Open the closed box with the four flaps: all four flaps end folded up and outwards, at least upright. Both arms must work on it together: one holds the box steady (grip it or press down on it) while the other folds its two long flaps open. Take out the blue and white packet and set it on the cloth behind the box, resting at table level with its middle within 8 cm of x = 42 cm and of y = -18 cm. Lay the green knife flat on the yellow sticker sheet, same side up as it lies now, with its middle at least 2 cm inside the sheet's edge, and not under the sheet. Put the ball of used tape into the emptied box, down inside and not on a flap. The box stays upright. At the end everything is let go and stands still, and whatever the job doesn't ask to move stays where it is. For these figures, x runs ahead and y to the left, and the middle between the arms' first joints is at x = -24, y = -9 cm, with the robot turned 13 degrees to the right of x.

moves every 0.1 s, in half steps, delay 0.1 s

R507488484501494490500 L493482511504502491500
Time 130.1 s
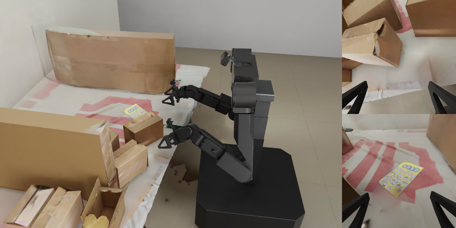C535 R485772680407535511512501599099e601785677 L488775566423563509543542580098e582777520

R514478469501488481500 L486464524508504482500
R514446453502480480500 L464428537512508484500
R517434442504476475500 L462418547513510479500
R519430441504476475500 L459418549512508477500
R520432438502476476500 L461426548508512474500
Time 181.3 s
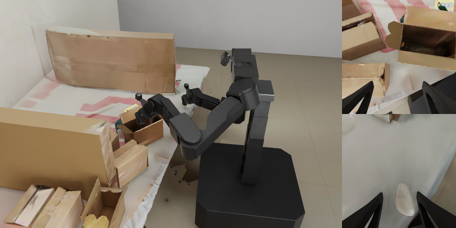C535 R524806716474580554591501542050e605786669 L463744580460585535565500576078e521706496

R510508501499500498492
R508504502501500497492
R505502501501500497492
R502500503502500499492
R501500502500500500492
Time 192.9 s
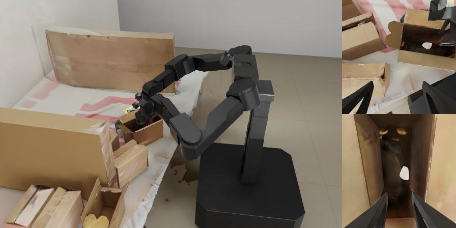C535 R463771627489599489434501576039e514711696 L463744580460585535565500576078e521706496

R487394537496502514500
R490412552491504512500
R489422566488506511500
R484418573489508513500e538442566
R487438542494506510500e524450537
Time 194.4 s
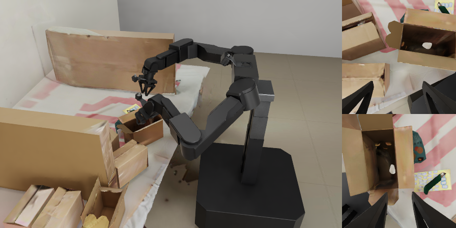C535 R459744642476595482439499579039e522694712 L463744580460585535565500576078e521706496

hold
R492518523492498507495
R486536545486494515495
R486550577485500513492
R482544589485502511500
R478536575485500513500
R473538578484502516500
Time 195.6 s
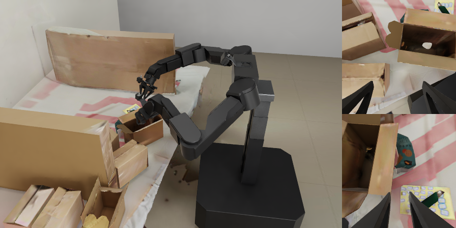C535 R453764663458578453427501568029e535708726 L463744580460585535565500576078e521706496

R470558547490506510500e506544494
R469558527491504508500e495546482
R461556504485500511500
R461566497487500510500
R462572506491504508500
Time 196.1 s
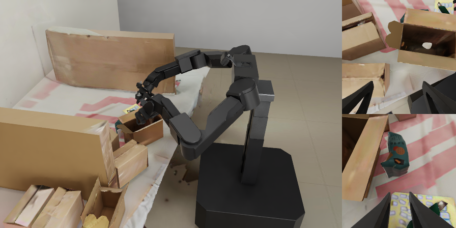C535 R446778666451566443424500565029e534718723 L463744580460585535565500576078e521706496

R464574514492504507500
R465572511492502507500
R468574500494504506500
R469574495496506505500
R481554499
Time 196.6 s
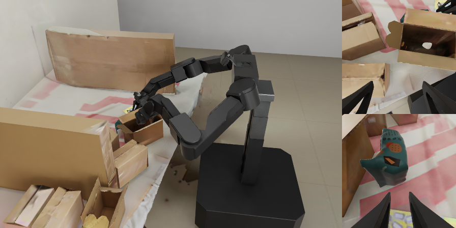C535 R438795660447554435422499563029e526726708 L463744580460585535565500576078e521706496

R486544492
R488536479
R486528476
R487516473
R480502489
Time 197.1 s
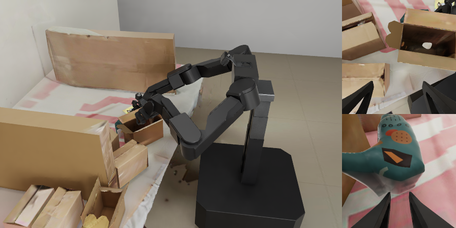C535 R436803652447555435423500564029e520730696 L463744580460585535565500576078e521706496

R476498502
R474494499
R471490494
R470486492
R471486494
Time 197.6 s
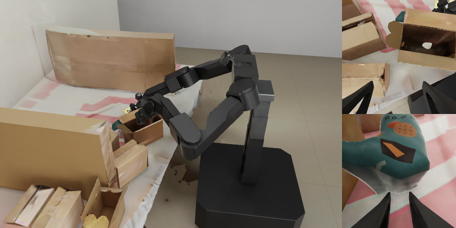C535 R433804649447556436423501564029e517731688 L463744580460585535565500576078e521706496

R477488504
R481488511
R494484545e504492523
R501478573e513490555
R505468594
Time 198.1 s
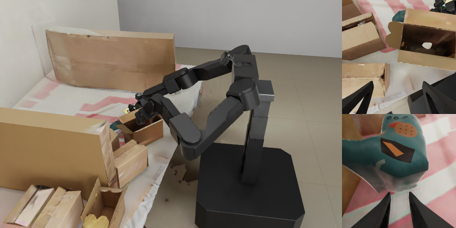C535 R433804648448556436423501563029e516729685 L463744580460585535565500576078e521706496

R503460597
R508436567502502499500
R509418543505500497500
R509388525504496500500e550472600
R513380518507498496500e550472587
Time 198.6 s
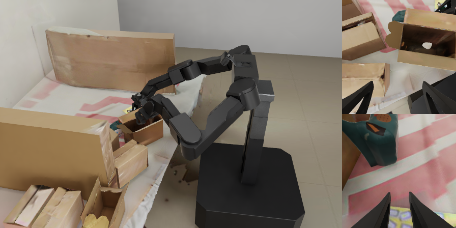C535 R438795667452566442424500564029e524724707 L463744580460585535565500576078e521706496

R512376514505500497500
R523388517509496495500
R504418511
R491450508500500507500
R494484506
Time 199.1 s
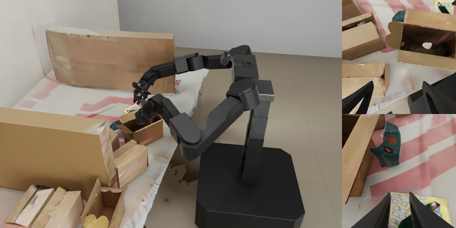C535 R442776669455571446423500564029e531719720 L463744580460585535565500576078e521706496

R497490506
R497490506
R495492507
R495492507
R498494508
R498496508
R500496507
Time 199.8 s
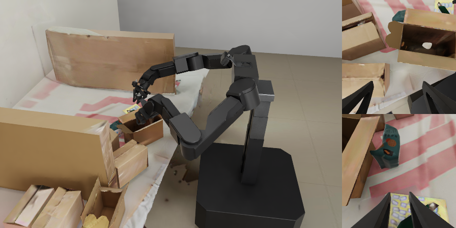C535 R441775669454570446423499564029e531718720 L463744580460585535565500576078e521706496

R499498505
hold
hold
hold
hold
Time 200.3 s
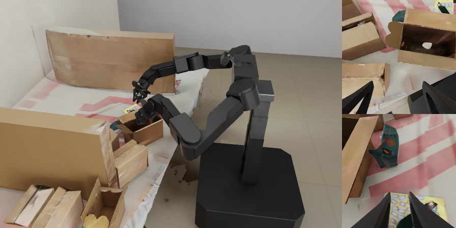C535 R441775670454570446424499564029e532718720 L463744580460585535565500576078e521706496

hold
hold
hold
hold
hold
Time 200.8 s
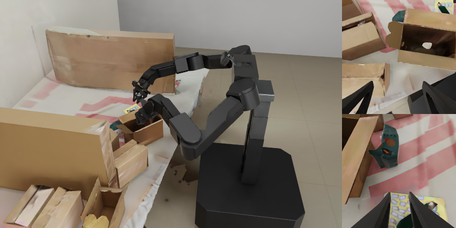C535 R441775670454570446424500564029e532718720 L463744580460585535565500576078e521706496

hold
hold
hold
hold
hold
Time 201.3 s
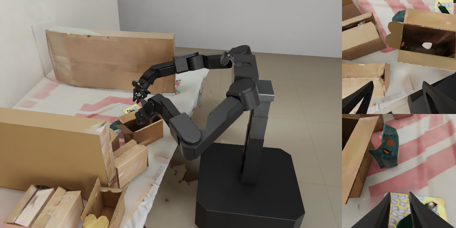C535 R441775670454570446424499564029e532718720 L463744580460585535565500576078e521706496

done
